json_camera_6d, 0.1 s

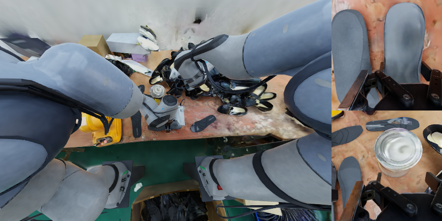R 17 -166 721, -62 25 74, 21 -86 46, 88. L 13 116 722, -2 48 88, 1 88 -48, 74. Camera 701, 2 -47 -88
{"right": {"position": [0.017, -0.166, 0.721], "rotation": [-0.757, -0.444, -0.480, 0.211, -0.860, 0.464], "gripper": 0.088}, "left": {"position": [0.013, 0.116, 0.722], "rotation": [1.000, -0.003, 0.020, 0.012, 0.879, -0.477], "gripper": 0.074}}

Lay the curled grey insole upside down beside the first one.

{"right": {"position": [0.017, -0.166, 0.721], "rotation": [-0.757, -0.444, -0.479, 0.211, -0.860, 0.464], "gripper": 0.088}, "left": {"position": [0.012, 0.116, 0.722], "rotation": [1.000, 0.002, 0.027, 0.012, 0.880, -0.475], "gripper": 0.084}}
